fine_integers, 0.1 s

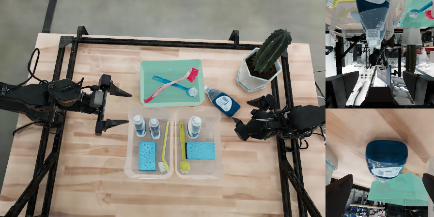R 54 -264 75, 49 46 -74, -74 66 -8, 79. L -3 141 221, -1 -97 -26, 100 -2 0, 79. Camera -221 19 939, 30 1 -95, 5 -100 0
5424,-26358,7485,-10255,22009,2909,7915,-301,14138,22100,14148,13892,-10801,7922

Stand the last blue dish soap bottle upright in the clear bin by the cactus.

6453,-25403,5091,-10319,21918,2904,7939,-302,14137,22107,14159,13890,-10805,7958
